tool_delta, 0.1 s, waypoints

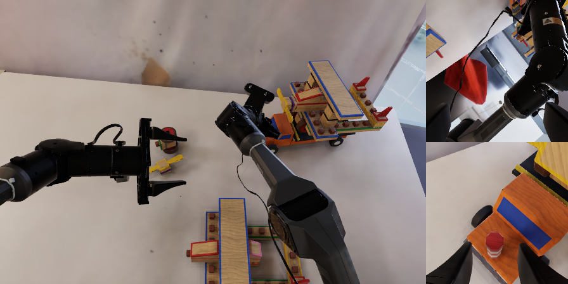R 138 624 550, 42 71 56, 80 -1 -59, 37. L -69 482 322, 92 34 22, 3 -60 80, 81. Camera 733, 0 79 61, 100 0 0

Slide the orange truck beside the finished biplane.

R502498515500500499499 L500500500501500500501
